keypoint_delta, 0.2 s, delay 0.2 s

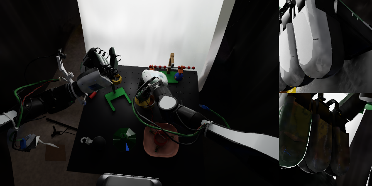R 4 680 398, -78 61 14, -18 -1 -98, 10, tips 39 89 68, 39 54 72, 24 75 5, 40 72 -8, 55 71 -20. L -115 470 433, 24 13 96, 93 -30 -20, 49, tips 17 -109 82, 17 -35 85, 14 -73 18, 31 -74 7, 48 -74 -3. Camera 740, 1 86 51, 100 -1 0

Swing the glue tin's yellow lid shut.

R504500476525501545517502569t500500500i500500500 L500500500505499498495502501t500501500i500499500
